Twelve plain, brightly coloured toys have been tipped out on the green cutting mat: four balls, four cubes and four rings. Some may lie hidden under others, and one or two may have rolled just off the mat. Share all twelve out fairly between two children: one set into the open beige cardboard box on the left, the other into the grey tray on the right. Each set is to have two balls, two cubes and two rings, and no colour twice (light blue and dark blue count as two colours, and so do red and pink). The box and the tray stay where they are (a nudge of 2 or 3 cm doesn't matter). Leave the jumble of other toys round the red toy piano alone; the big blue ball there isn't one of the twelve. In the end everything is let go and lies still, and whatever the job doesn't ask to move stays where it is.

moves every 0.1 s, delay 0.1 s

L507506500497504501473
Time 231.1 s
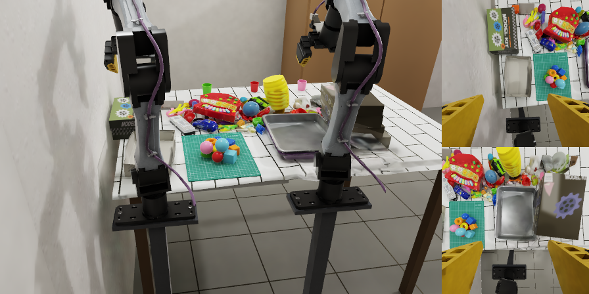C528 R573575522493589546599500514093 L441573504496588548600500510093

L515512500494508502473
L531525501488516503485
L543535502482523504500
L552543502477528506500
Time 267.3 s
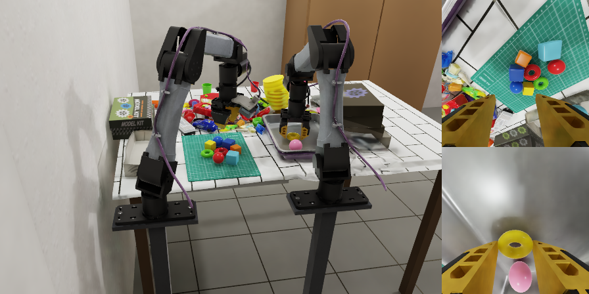C528 R564646537500600498598500482046 L506625523502600502449502414057

R499502506 L503509498498504502500
R498501505 L503508498498504502500
R498500505 L503508498498504502500
R498500505 L502507498498503502500
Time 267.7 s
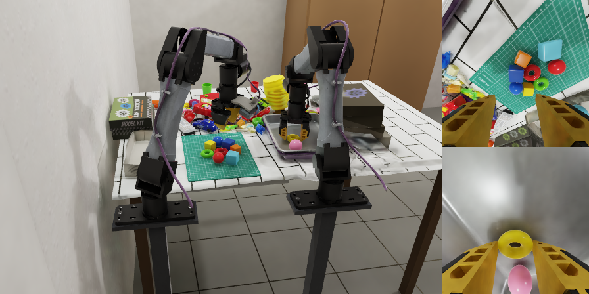C528 R564646537500600499599500483046 L506626523501600501448501415057

R498500504 L502504499
R498500504
R499500503
R499499502 L500498500
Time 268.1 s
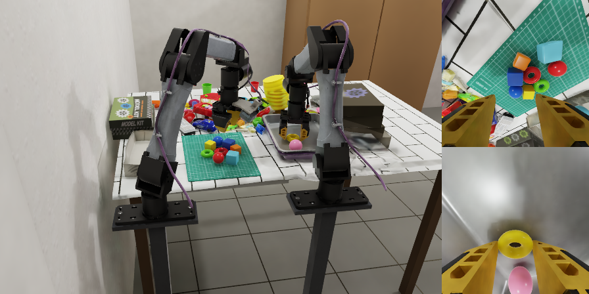C528 R564647538500600500599500483046 L507628522500600499446499416057

R499499502 L500498501
L499498501
L499498501
L499498501
hold
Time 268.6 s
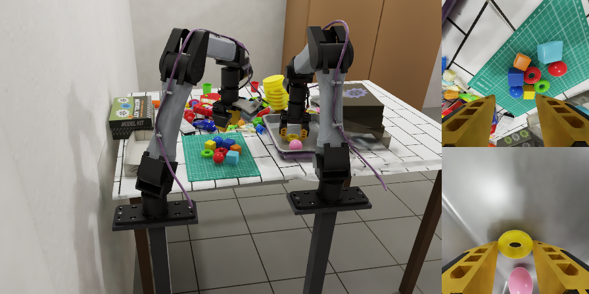C528 R564647538500600500599500483046 L507627523501600499446500416057

hold
L498500499
L498500498
L499500498
hold
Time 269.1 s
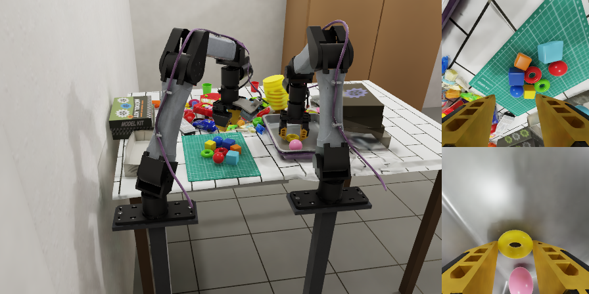C528 R563647538500600500599500483046 L507627523501600500446500416057

hold
hold
hold
hold
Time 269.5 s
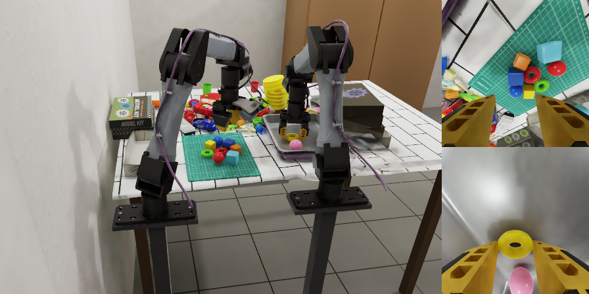C528 R563646538500600500599500483046 L507627523501600499446500416057

hold
R501500499500500500514 L505511508504500498500
R501500499500500500512 L510521515507500496500
R500500499500500500511 L508534510505500497500
L504542503502500499500
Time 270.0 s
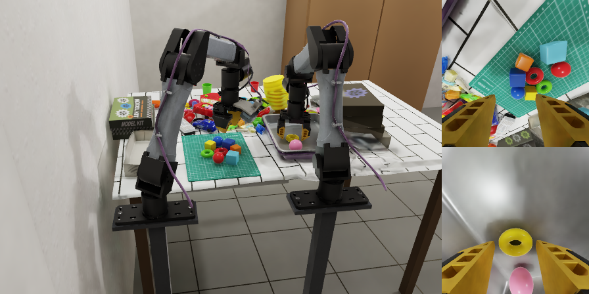C528 R563646538500600500599500483057 L508632523501600501446501416057

L501538499
L501531500500500500500
L502521502
L502515503501500499500
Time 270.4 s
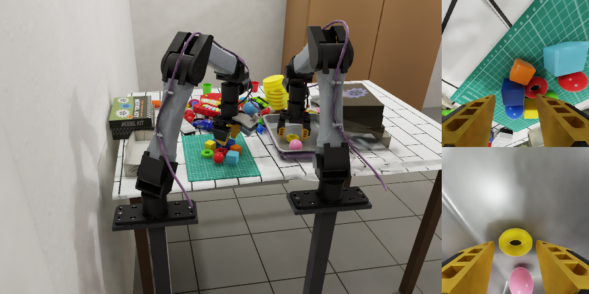C528 R563646538500600500599500483057 L507640522500600499445499416057

L501512501
L501509501
L501508501
L501508501
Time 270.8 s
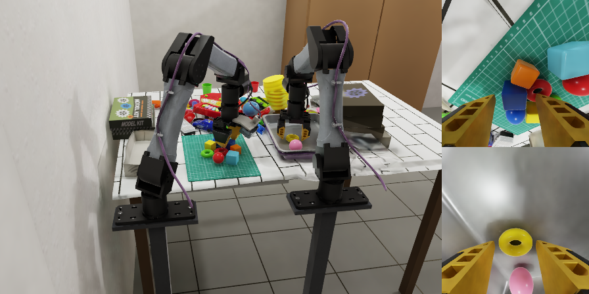C528 R563646538500600500599500483057 L507641522500600499445499416057

L501508501
L500508501
L500506500
L501503501
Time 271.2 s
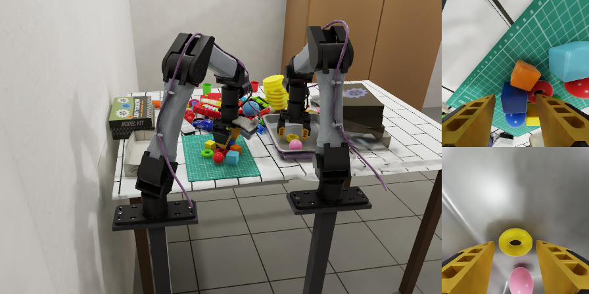C528 R563646538500600500599500483057 L507643522500600499445499416057

hold
hold
hold
hold
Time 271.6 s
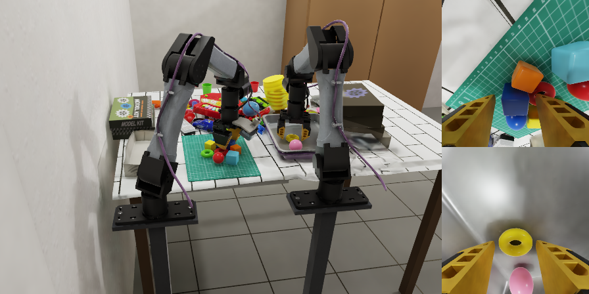C528 R563646538500600500599500483057 L508643522501600499445500416057

hold
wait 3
L499500500500500500460
L500500500500500500460
L500500500500500500461
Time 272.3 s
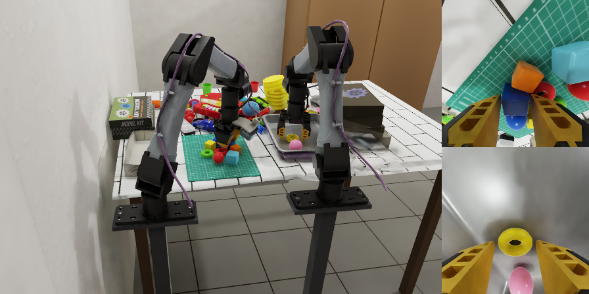C528 R563647538500600500599500483057 L508643522501600499445500416033

L500500500500499500467
L500500500500499500467
L500500500500500500467
R500487501504500500500 L499487499503499499490
R500475501508500501500 L499474498505499497490
R500457500513501501500 L495454499510498495490
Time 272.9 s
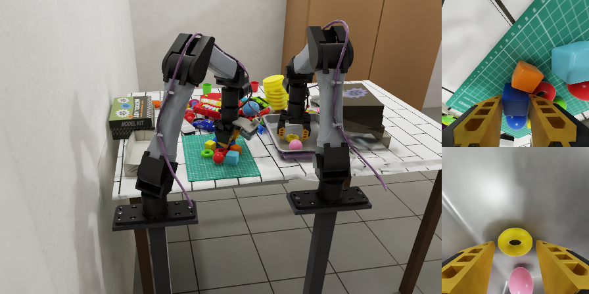C528 R563646537500600500599500483057 L507643522501600499445500416033

R500441501516502502500 L492434501514497492490
R482440500511503502500 L468435504511490494490
R464448496502504502500 L444449503504484498490
R443467490493507501500 L419474500495478502490
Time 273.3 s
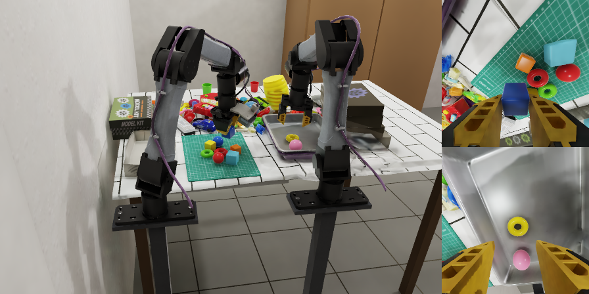C528 R556626539497599517599506485057 L499626525506599511454512412033

R434481485488511501500 L411488496491477503490
R433496480484515499500 L413491492491478503490
R435504477482517496500 L417489490491480502490
R436502478486518496500 L418487491494481501490
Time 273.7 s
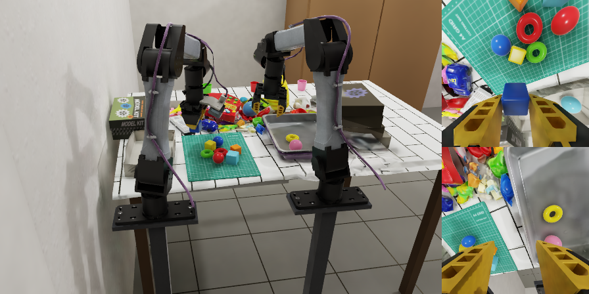C528 R534623537496599509598506481057 L473627526501600503477503403033

R436498479490519496500 L419487493497482500490
R438497480492519496500 L417489509505483501490
R438499482493520496500 L415492524511484502490
R446508489495518498500 L435513519509488502490
